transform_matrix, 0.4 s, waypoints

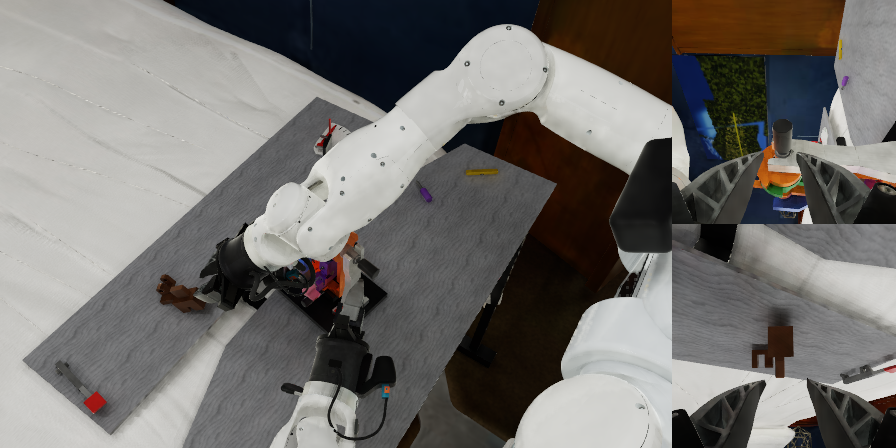R 574 157 267, 62 33 -71, -46 89 1, 41. L 345 51 302, 34 -94 6, -1 -7 -100, 28. Camera 108 450 1038, 36 -52 -78, -82 -57 0
right matrix: -0.635 -0.461 0.620 0.574 -0.324 0.887 0.328 0.157 -0.702 0.007 -0.712 0.267; gripper: 0.041
left matrix: -0.939 -0.008 0.344 0.345 -0.343 -0.071 -0.937 0.051 0.032 -0.997 0.064 0.302; gripper: 0.028

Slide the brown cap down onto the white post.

right matrix: -0.625 -0.462 0.629 0.587 -0.325 0.887 0.328 0.164 -0.709 0.000 -0.705 0.253; gripper: 0.028
left matrix: -0.939 -0.006 0.344 0.345 -0.343 -0.071 -0.937 0.051 0.030 -0.997 0.065 0.302
